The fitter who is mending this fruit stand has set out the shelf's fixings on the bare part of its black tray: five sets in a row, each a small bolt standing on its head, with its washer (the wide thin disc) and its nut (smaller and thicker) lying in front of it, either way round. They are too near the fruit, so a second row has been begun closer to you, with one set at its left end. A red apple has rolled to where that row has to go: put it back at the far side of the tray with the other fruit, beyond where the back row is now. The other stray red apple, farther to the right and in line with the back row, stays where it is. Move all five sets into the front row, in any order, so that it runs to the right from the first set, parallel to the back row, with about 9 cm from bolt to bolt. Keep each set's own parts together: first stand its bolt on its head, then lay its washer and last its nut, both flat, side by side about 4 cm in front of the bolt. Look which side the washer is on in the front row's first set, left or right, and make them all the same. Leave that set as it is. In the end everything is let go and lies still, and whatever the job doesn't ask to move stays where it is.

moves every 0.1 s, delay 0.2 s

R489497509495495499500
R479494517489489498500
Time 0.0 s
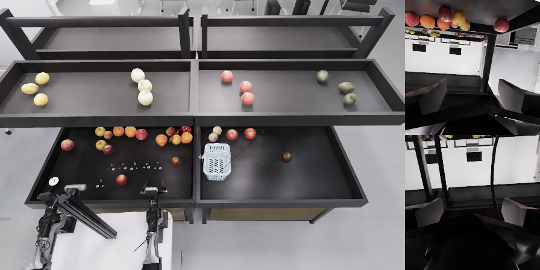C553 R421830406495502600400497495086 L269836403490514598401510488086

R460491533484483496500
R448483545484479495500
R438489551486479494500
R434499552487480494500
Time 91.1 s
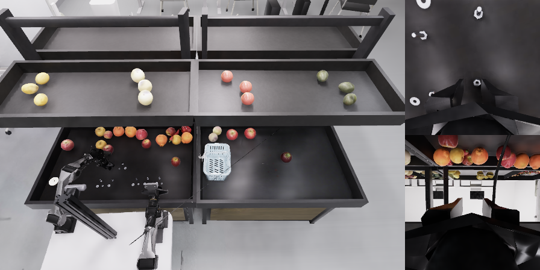C553 R422839406498534594400503497029 L309901468503600497404503528030

L495490506
L497491505
L498494503
L500498501
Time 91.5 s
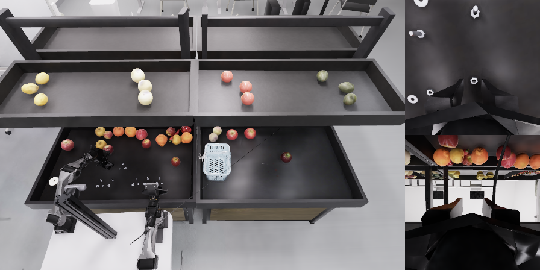C553 R422839406498534594400503497029 L308899469502600498404502527030

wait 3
L501510500
L501519501
L501523501
L501524501
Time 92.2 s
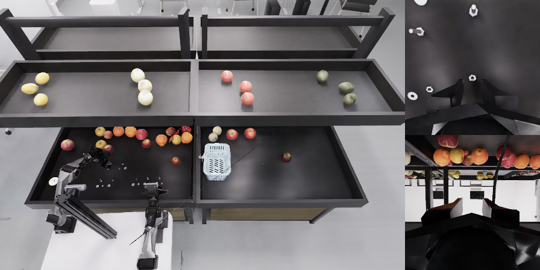C553 R422839406498534594400503497029 L307899469501600499404502527030

L501516501
L501510501
L501506501
L501506500
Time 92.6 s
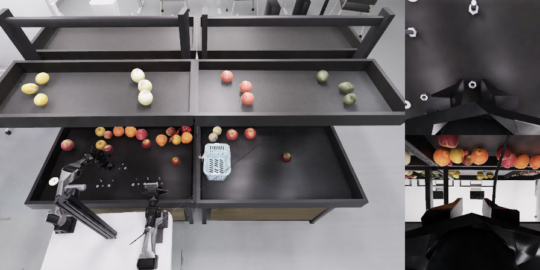C553 R422839406498534594400503497029 L307904469501600498404502527030

L500506500
L500506500
L500505500
L500504499
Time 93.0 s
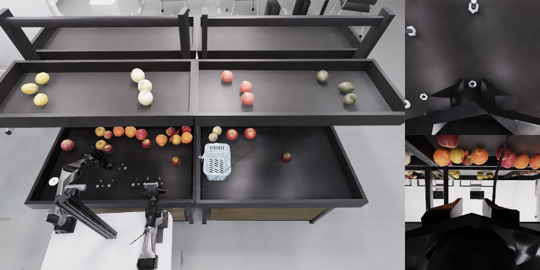C553 R422839406498534594400503497029 L307904469501600499404502527030

L500502499
hold
hold
L500501499500500500478
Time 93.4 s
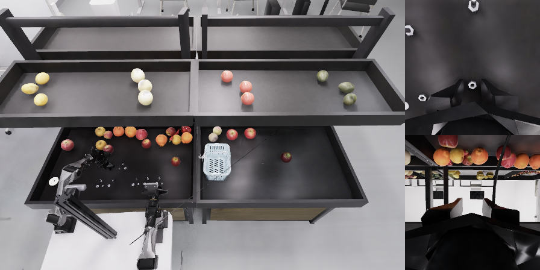C553 R422839406498534594400503497029 L307905469501600499404502527030

L500501499500500500478
L500501499500500500490
hold
hold
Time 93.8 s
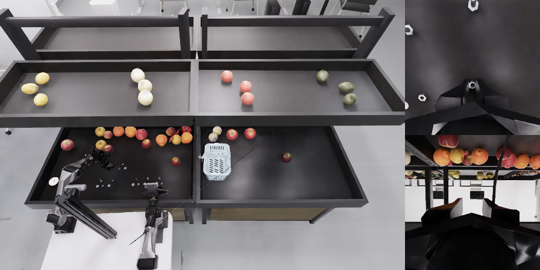C553 R422839406498534594400503497029 L307905469501600499404502527012

hold
L503488494499501500490
L506476489499502500490
L518471469500506499504
L529470452500511499500
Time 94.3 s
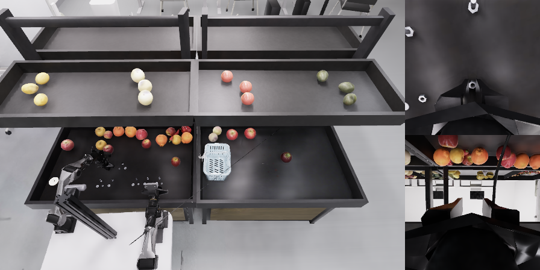C553 R422839406498534594400503497029 L307905468501600499404502527012

L537476440500515499490
L541482439501517498490
L539491441501516498504
L537498444501516498500
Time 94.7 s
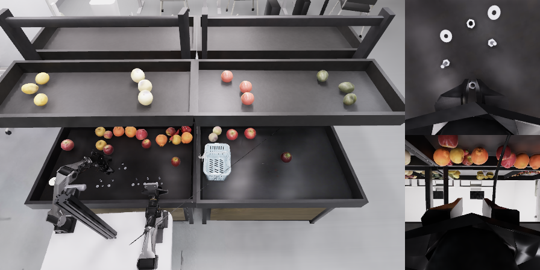C553 R422839406498534594400503497029 L315896452500600497408501539012

L527514460501512499490
L519527474500508499490
L510529489500503499504
L505528495
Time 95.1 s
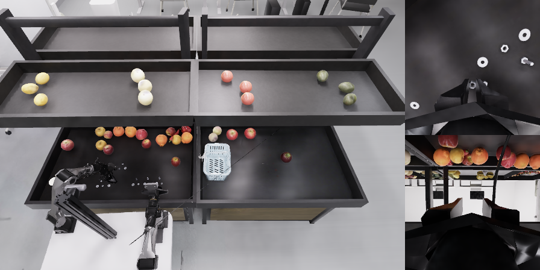C553 R422839406498534594400503497029 L325896436501600499416501554012

L503519497499500499490
L503511497
L503506497499500500504
L502505497
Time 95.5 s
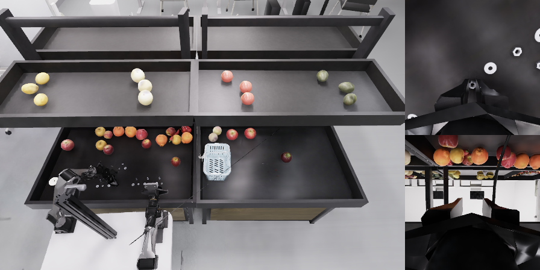C553 R422839406498534594400503497029 L327903434502600500416502555012

L502505497498500500490
L501504498
L502502499
L502500500500500500504
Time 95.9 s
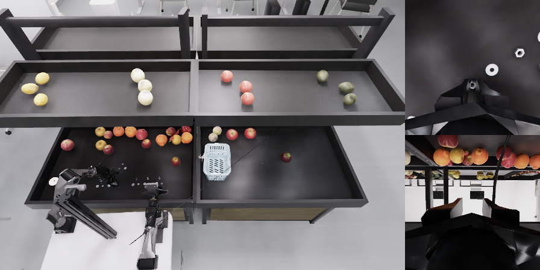C553 R422839406498534594400503497029 L327904434502600499416502555012

L501499501500500500490
hold
L501500501500500500504
hold
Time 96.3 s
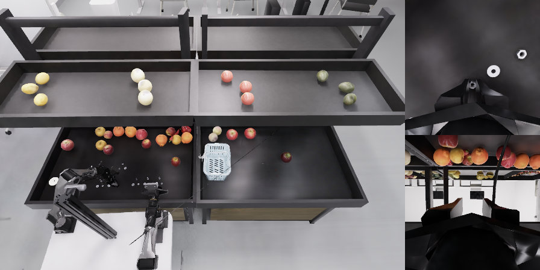C553 R422839406498534594400503497029 L327904433502600498416502555012

L500500501500500500490
hold
L500500500500500500504
L500499500500500500516
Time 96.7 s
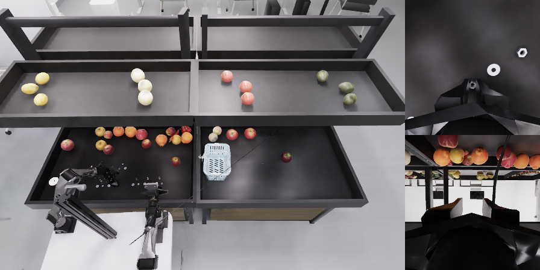C553 R422839406498534594400503497029 L327904434502600499416502555012

L500499500500500500516
L500484501501500499510
L500468502502499498500
L503458522504497497500
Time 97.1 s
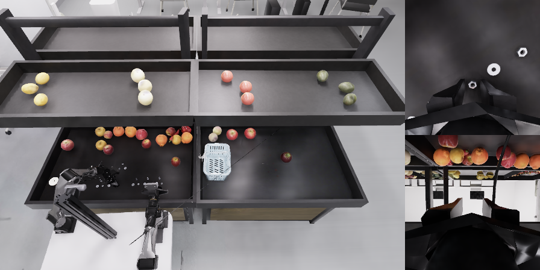C553 R422839406498534594400503497029 L327904434502600499416502555026

L505456541505495497500
L507469561506493496500
L506481573507491496500
L505493573506492497500
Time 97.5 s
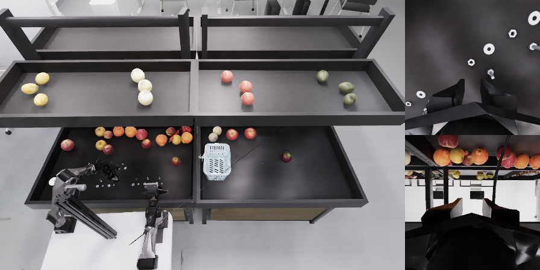C553 R422839406498534594400503497029 L331892442506600504416503554027

L505497571505492498500
L504495562505494498500
L503493554505495499500
L501492541505496499500
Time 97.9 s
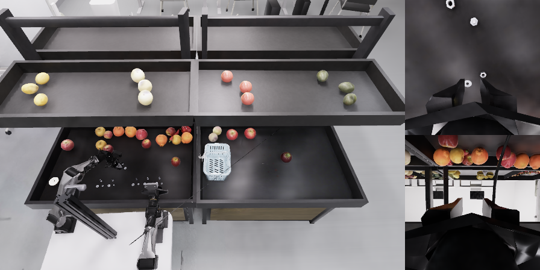C553 R422839406498534594400503497029 L333892466509599510411504546027

L499492532505497499500
L497490520504498499500
L496487513504498500500
L496485510504499500500
